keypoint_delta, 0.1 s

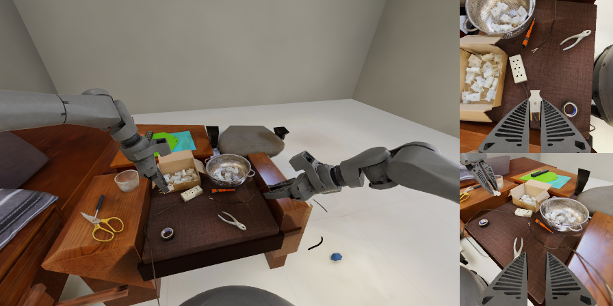R 152 486 499, -58 68 45, 61 0 79, 35. L -256 517 553, 23 96 14, 40 4 -92, 20. Base. Camera 668, 0 54 84, 100 0 0

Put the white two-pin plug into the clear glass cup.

R500500500497500497503500504 L472484505496499526496500499 B500500500
